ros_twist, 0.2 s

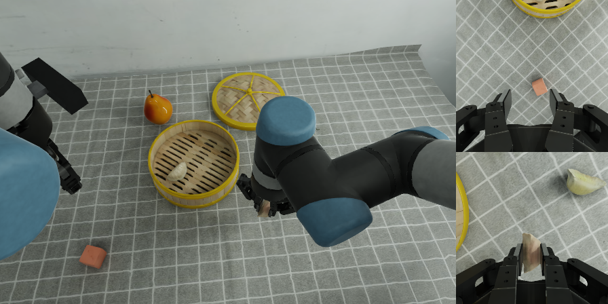R 327 -69 71, -1 -1 -100, -55 -84 1, 20. L 346 273 253, 0 0 -100, -72 -69 -1, 45. Camera 84 43 669, 55 -7 -83, -13 -99 0

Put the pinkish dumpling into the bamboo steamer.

right_twist: {linear: {x: 0.193, y: 0.130, z: 0.138}, angular: {x: 0.00, y: 0.00, z: 0.00}}
right_gripper: {position: 0.000}
left_twist: {linear: {x: 0.000, y: 0.000, z: 0.000}, angular: {x: 0.00, y: 0.00, z: 0.00}}
left_gripper: {position: 0.045}
